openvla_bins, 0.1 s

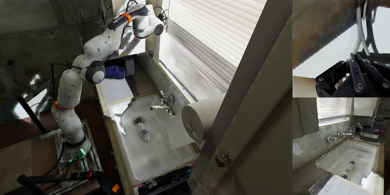R -54 -620 1192, -38 -66 65, -57 72 40, 9. Camera 1091, 0 -72 -70

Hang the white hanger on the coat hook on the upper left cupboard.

129 128 128 128 128 128 88
